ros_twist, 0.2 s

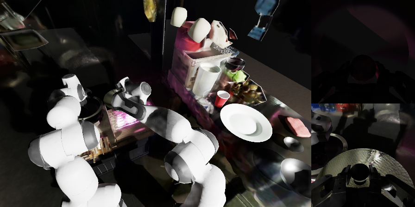R 586 264 464, 47 67 -58, 82 -57 0, 32. L 525 509 303, -2 -1 -100, -50 -86 2, 46. Camera -129 -28 1114, 71 3 -71, 6 -100 3

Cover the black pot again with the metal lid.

right_twist: {linear: {x: 0.001, y: -0.002, z: 0.000}, angular: {x: 0.00, y: 0.00, z: 0.00}}
right_gripper: {position: 0.000}
left_twist: {linear: {x: 0.001, y: -0.001, z: -0.030}, angular: {x: 0.00, y: 0.00, z: 0.00}}
left_gripper: {position: 0.006}
